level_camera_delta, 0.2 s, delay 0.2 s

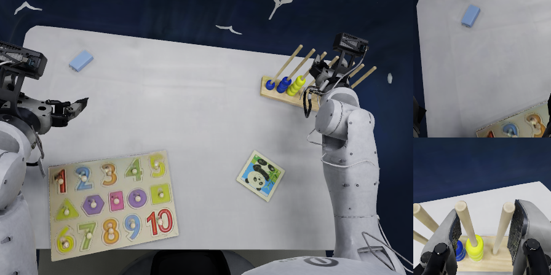R 464 661 497, 18 37 91, 98 0 -19, 46. L -180 608 305, 13 56 82, 98 3 -18, 120. Camera 850, 19 92 35, 98 -21 0

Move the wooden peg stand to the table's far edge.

R501481499500500500454
